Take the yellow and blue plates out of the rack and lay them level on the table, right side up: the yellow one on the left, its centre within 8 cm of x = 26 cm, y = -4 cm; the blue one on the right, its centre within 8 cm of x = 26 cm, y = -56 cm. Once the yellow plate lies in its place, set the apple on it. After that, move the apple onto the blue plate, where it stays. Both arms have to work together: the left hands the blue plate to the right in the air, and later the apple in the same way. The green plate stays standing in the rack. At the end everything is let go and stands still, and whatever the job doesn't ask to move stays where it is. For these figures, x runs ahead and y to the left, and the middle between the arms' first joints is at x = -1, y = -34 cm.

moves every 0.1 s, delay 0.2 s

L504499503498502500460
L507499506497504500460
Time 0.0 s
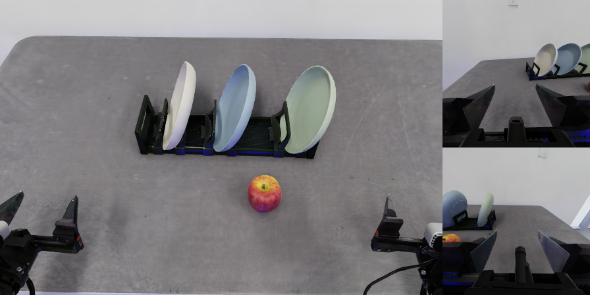C552 R580619316512516598599498488086 L430619318509520597599503490086

L515494513494509499473
L523490519492513499492
L529487524491516499500
L530488525490517499500
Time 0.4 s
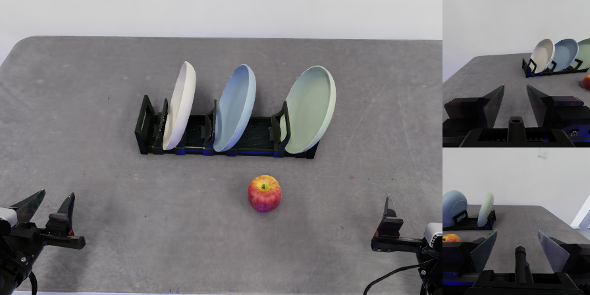C552 R580619316512516598599498488086 L434620322518532593598500481046

L530490524489518499500
L530492523489518500500
L531494522488518500500
L530495521487518500500
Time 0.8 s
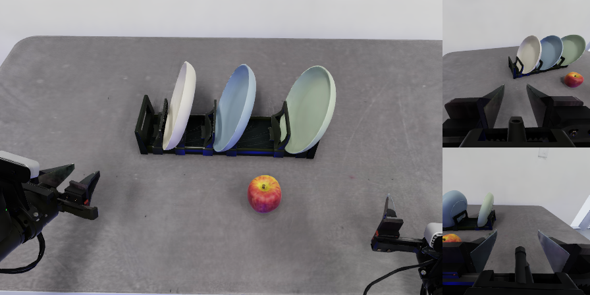C552 R580619316512516598599498488086 L445616332537545581592494461046

L530496521487518499500
L530497520486519499500
L530498520488516499500
L530498520490514500500
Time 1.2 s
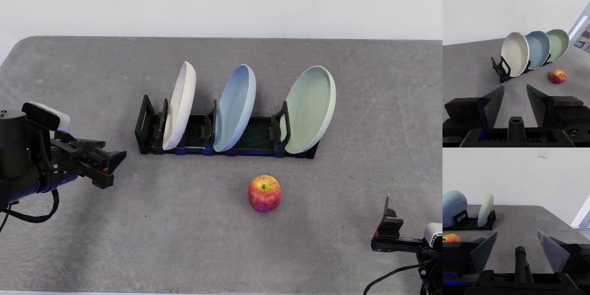C552 R580619316512516598599498488086 L456614341554557563581486443046

L528499519493509500500
L525499518497505500500
L518500513
L513500513
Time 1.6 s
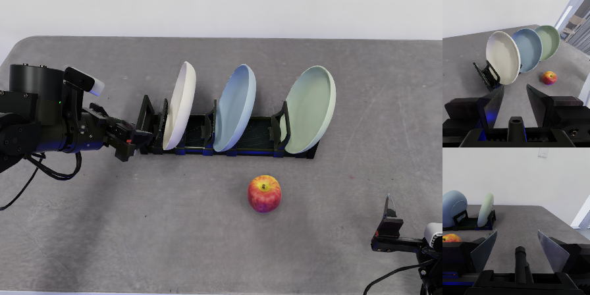C552 R580619316512516598599498488086 L467613349561562550573480435046

L511500513
L511500512
L509500510
L507501508
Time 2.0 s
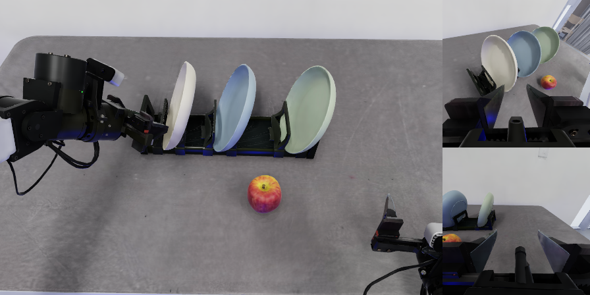C552 R580619316512516598599498488086 L472613353561562549573480435046

L505501507
L505501507
L505501507
L506502507
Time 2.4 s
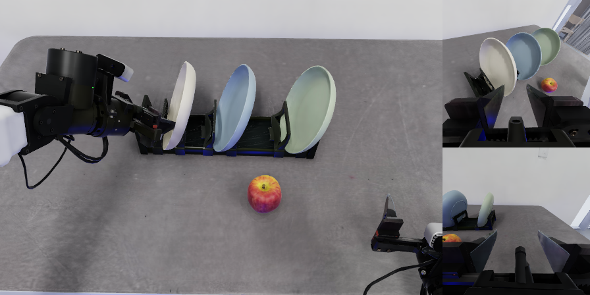C552 R580619316512516598599498488086 L474613355561562549573480435046

L504502506
L502501504
L500501503
L500501502
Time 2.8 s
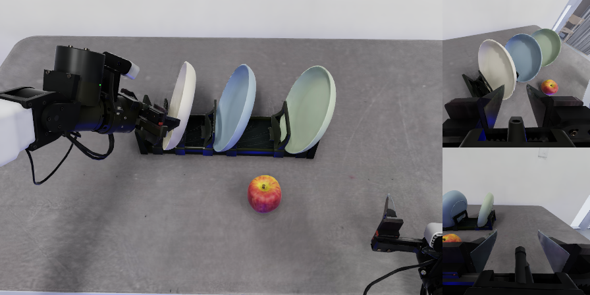C552 R580619316512516598599498488086 L476613356561562549573480435046

L500501502
L500501502
L500501502
L500501502
L500501502
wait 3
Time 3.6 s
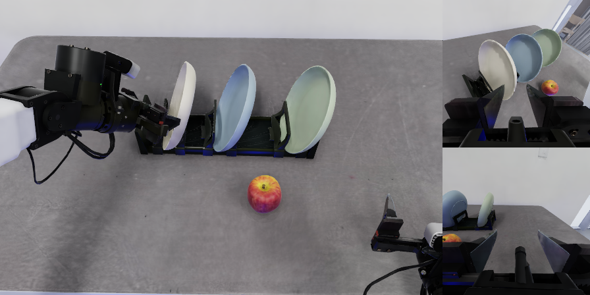C552 R580619316512516598599498488086 L476613356561562549573480435046

hold
L504504504
L509507508
L515512512499500499484
L518514515500500498484
L514512512500500499491
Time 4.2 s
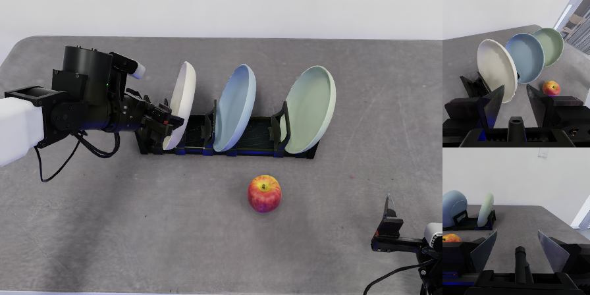C552 R580619316512516598599498488086 L479616359561562549573479435040

L509507508
L504502504500500500469
L502501502500500500469
L500501500500500500483
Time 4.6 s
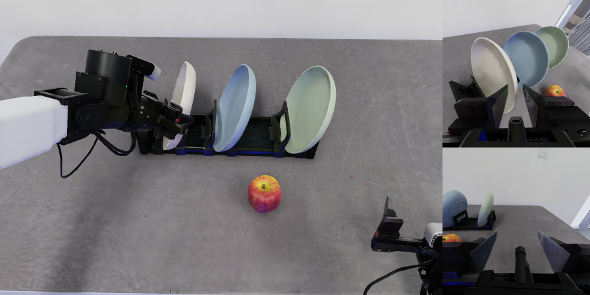C552 R580619316512516598599498488086 L483619362562562549573479435018

L500501499500500499495
L501502499499500499495
L501502499499500500495
L501498498
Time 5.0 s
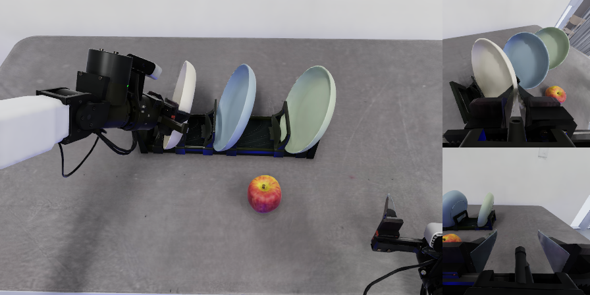C552 R580619316512516598599498488086 L483619363562561550573480435006

L502494498
L504483497
L506472497
L508460496
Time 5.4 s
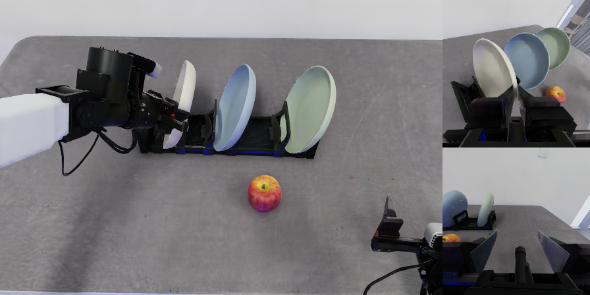C552 R580619316512516598599498488086 L483618363560563549574479436006

L508455496
L507456495
L507458494
L504469495
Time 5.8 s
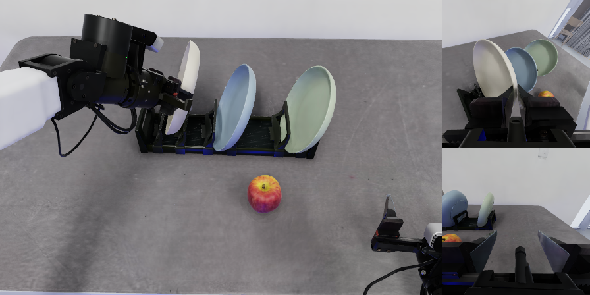C552 R580619316512516598599498488086 L486602363562561549573479435006

L502479496
L500490497
L501496498
L501498499
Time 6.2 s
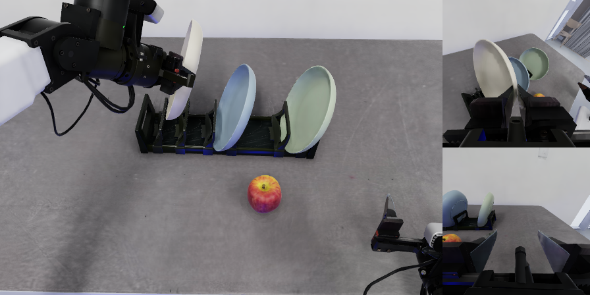C552 R580619316512516598599498488086 L487593361561562549573479435006

L501497500
L500497500
L500497500
L500497500
L500497500
L500497500
L500497500
L500498500
hold
L501498500
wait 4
L497500496500500502495
L495501492500500504495
L488505482500500510495
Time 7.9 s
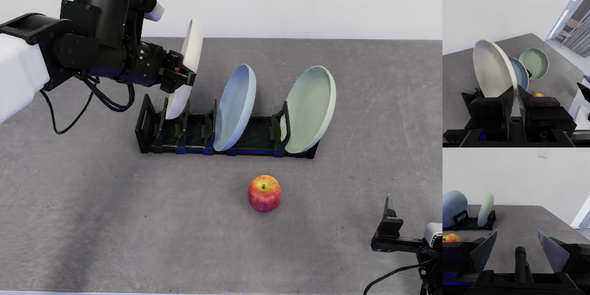C552 R580619316512516598599498488086 L487593361561562549573479435006

L482510474499499516495
L478514470499498519495
L477517470499498520495
L477520471498498520495
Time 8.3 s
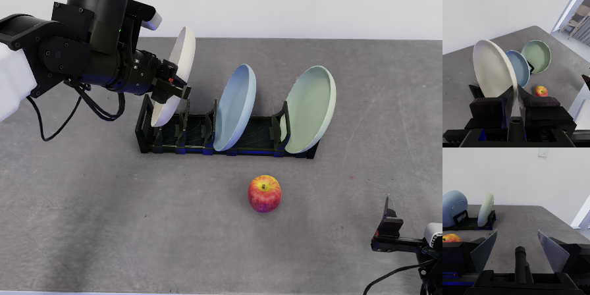C552 R580619316512516598599498488086 L482594353550571550577491436006

L476521471498499520495
L476523472498498519495
L476523473499498519495
L477524474499498519495
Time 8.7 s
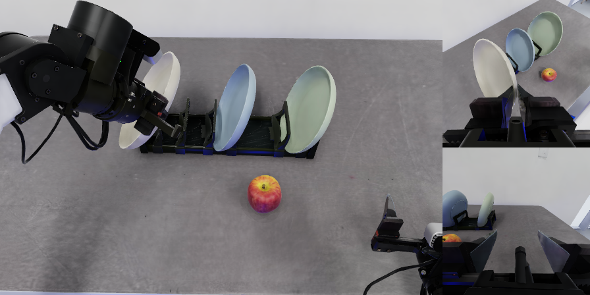C552 R580619316512516598599498488086 L474601342531581549578508438006

L477524475499498519495
L477525476499498518495
L476526477499498518495
L476527478500497518495
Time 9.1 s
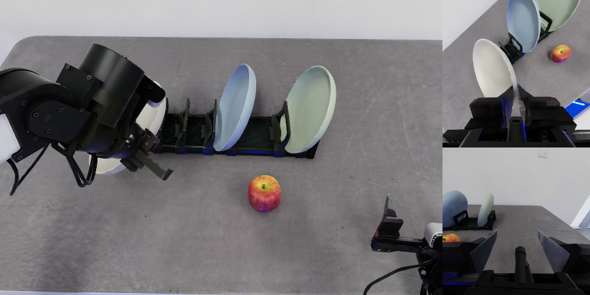C552 R580619316512516598599498488086 L467610332512586549575524438006

L477527478500497518495
L477527479500497517495
L477526480500497517495
L477527482500497517495
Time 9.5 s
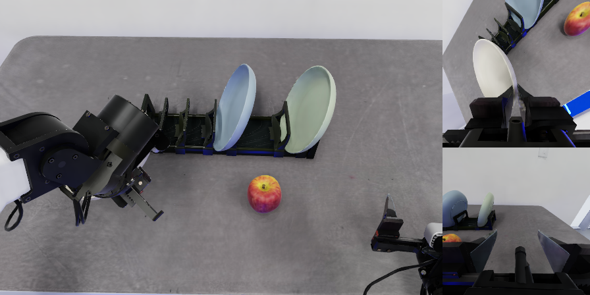C552 R580619316512516598599498488086 L460620324494587548569539439006

L478528482500497517495
L478529483500497517495
L479530484501497517495
L481529487502497515495
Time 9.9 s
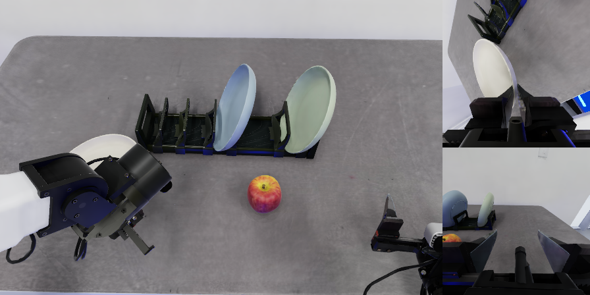C552 R580619316512516598599498488086 L453631317476585547561551439006

L483526490502497512495
L487518494502498509495
L490515496502498506495
L491514497502499505495
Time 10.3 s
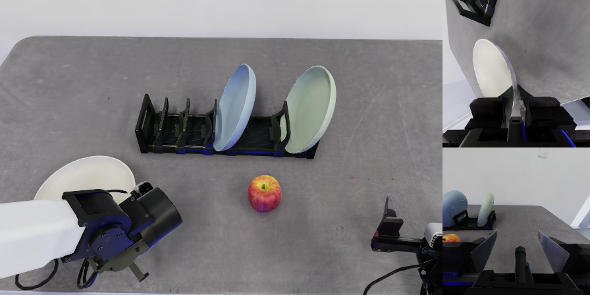C552 R580619316512516598599498488086 L449641312464581546554559440006

L492513497501499505495
L493510498501499505495
L493507499501499505495
L492505499502499504495
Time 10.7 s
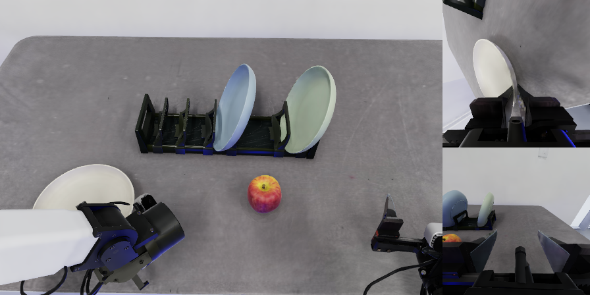C552 R580619316512516598599498488086 L448647311461580546553560440006

L492505499502499504495
L493506499501500504495
L494506499501500504495
L494504499501500504495
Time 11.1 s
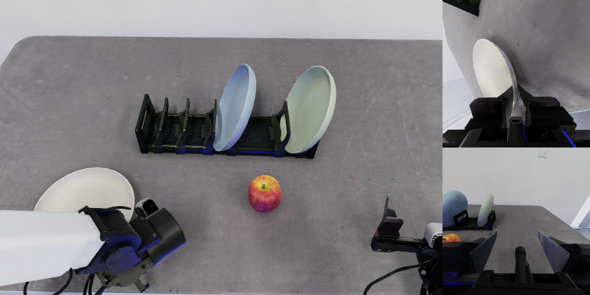C552 R580619316512516598599498488086 L447649311460579546553561441006

L494502498500500503518
L495501497500499502517
L495501497499499502513
L494501497
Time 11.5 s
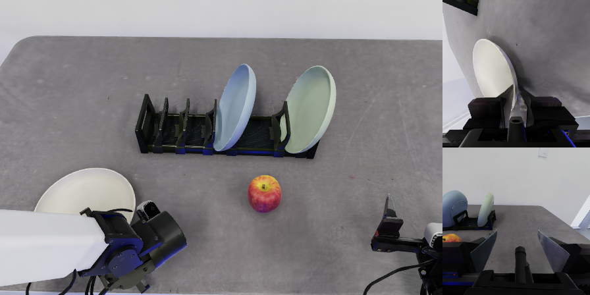C552 R580619316512516598599498488086 L447650311459578548552563442020

L494501497
L495501497
L495501497
L495501497
L495501497
L495501497
L496501497
L497500498
L498500499
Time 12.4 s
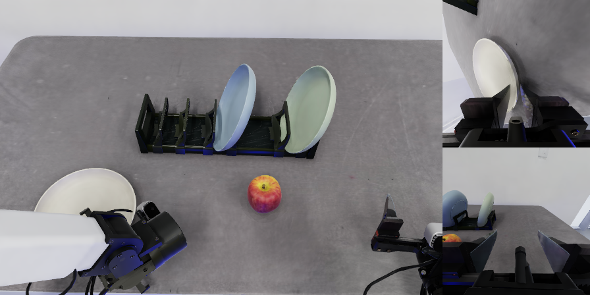C552 R580619316512516598599498488086 L447650311459578547552563441021

L498500499
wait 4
L502493497
L505487494
L514479492500500498500
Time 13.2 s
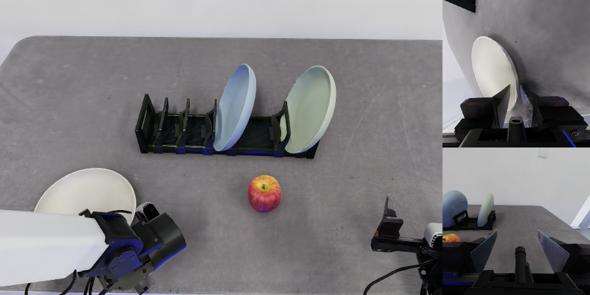C552 R580619316512516598599498488086 L446650310458578546551563441021

L520474490499500497500
L527478495497499494540
L529485500496499491540
L532491505496499490540
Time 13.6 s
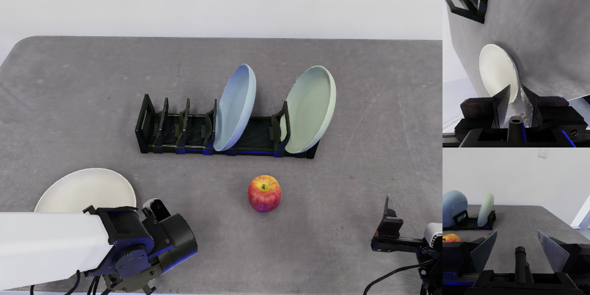C552 R580619316512516598599498488086 L454641308462579547553561441034

L533493508495500490532
L534494509495500490520
L534494509495500489508
L534495510495501489500
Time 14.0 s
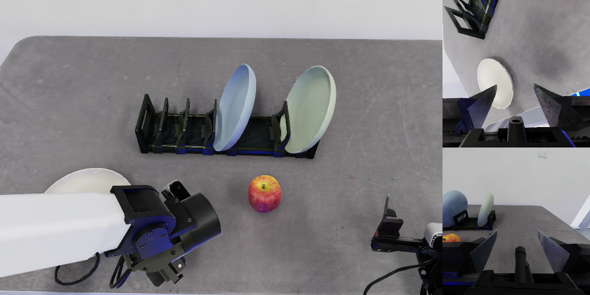C552 R580619316512516598599498488086 L467637312472586543561551439084

L534495511495501490500
L536495511495501489500
L536495511495501489500
L536496511495501489500
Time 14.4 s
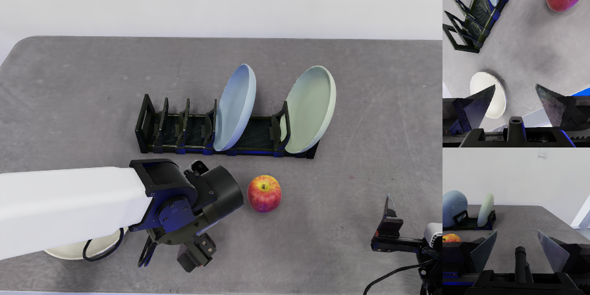C552 R580619316512516598599498488086 L479635316483591539567539437085

L536496512496501489500
L536497512496501489500
L537497512496501489500
L537497513496501489500
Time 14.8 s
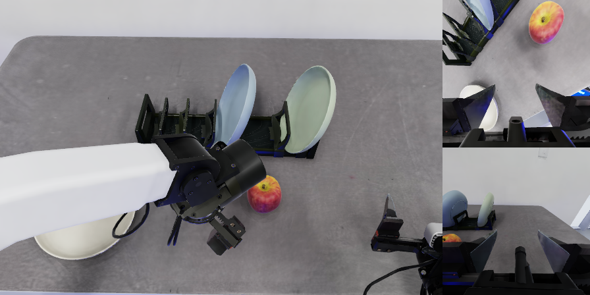C552 R580619316512516598599498488086 L492633320496594534571527435085

L537497513495501489500
L535498512496500489500
L531500510496500490500
L524501508497501492500
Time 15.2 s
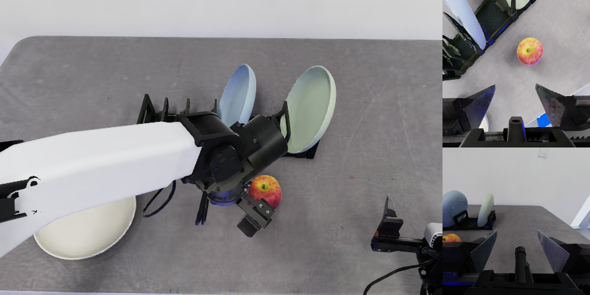C552 R580619316512516598599498488086 L505632325508595530574514434085

L521501507497501493500
L519502507498501494500
L517502506498500495500
L514502505498500495500
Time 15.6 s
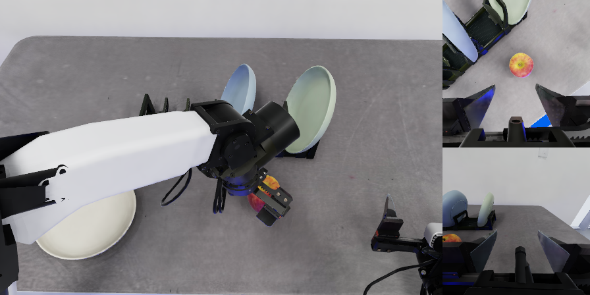C552 R580619316512516598599498488086 L512632328516595527575506434085

L512502504498500496500
L510502503499501497500
L510502503499501497500
L510502504499501496500
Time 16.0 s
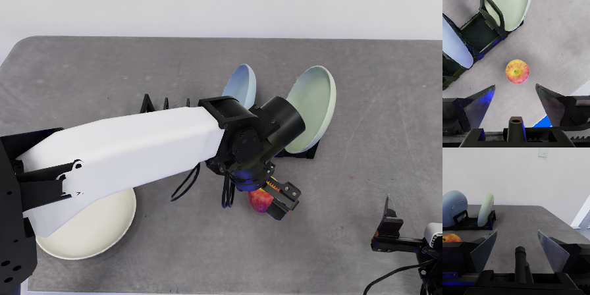C552 R580619316512516598599498488086 L515632329519595525575503434085

L511502504499501496500
L509502503499500497500
L506502502
L504502501
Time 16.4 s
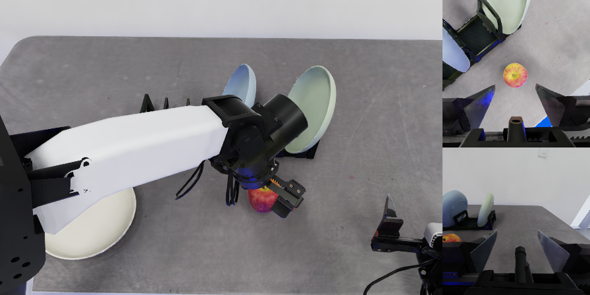C552 R580619316512516598599498488086 L518632330522595524575500434085

L504501500
L504501500
L503501501
L503501501
L503501501
L504501500
L504501500
L503501501
